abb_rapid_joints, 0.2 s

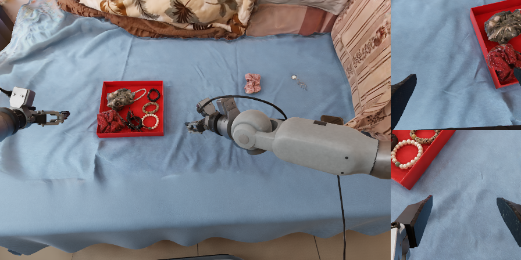R joints -13 50 -58 93 79 -20 25, 523 -23 83, 52 38 -76, 54 -84 -6, 73. L joints -38 -11 109 -100 -93 8 -9, 512 412 177, 63 -12 -77, -18 -98 0, 100. Camera 104 29 820, 46 -6 -89, -5 -100 4
T_ROB_R: MoveAbsJ [-13.0,49.5,-58.1,93.4,78.9,-20.4,24.6], vmax, fine, tool0;
T_ROB_R: g_MoveTo 72.8;
T_ROB_L: MoveAbsJ [-38.4,-11.0,109.0,-100.2,-92.8,7.7,-8.6], vmax, fine, tool0;
T_ROB_L: g_MoveTo 100.1;

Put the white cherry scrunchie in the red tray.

T_ROB_R: MoveAbsJ [-13.3,44.9,-58.6,95.2,77.4,-18.9,21.9], vmax, fine, tool0;
T_ROB_R: g_MoveTo 77.9;
T_ROB_L: g_MoveTo 100.4;
